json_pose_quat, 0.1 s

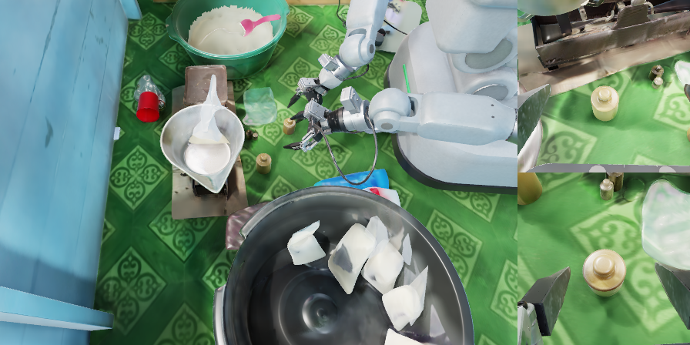R 390 29 77, 59 25 -77, 40 -92 1, 72. L 421 208 213, 78 -14 -60, -18 -98 0, 101. Camera 483 774 1015, 2 -47 -88, -100 -5 1
{"right": {"position": [0.390, 0.029, 0.077], "rotation": [0.066, -0.921, -0.194, -0.332], "gripper": 0.072}, "left": {"position": [0.421, 0.208, 0.213], "rotation": [0.041, 0.892, -0.081, 0.444], "gripper": 0.101}}

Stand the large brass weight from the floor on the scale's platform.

{"right": {"position": [0.387, 0.023, 0.103], "rotation": [0.072, -0.918, -0.193, -0.339]}, "left": {"position": [0.424, 0.211, 0.197], "rotation": [0.042, 0.897, -0.090, 0.430]}}
